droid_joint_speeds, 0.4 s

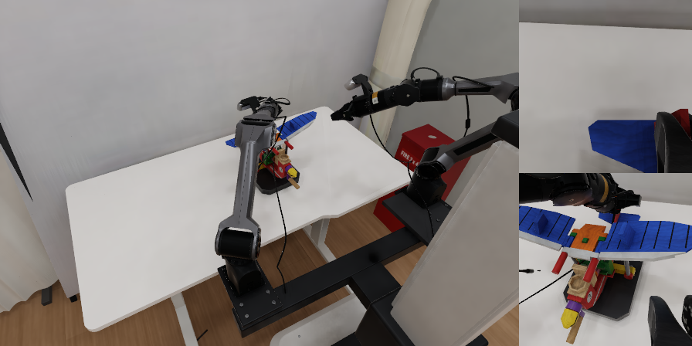R joints 29 57 -32 5 15 7, 265 -154 294, 68 42 -60, 39 -90 -19, 16. L joints -37 144 -118 42 41 -66, 541 20 122, 64 4 -77, 7 -100 1, 8. Camera -392 449 840, 66 -33 -68, -45 -89 0

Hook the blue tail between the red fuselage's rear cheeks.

[0.00, 0.00, 0.00, 0.00, 0.00, 0.00, 0.85, 0.01, -0.01, 0.07, 0.04, -0.06, -0.05, 0.85]
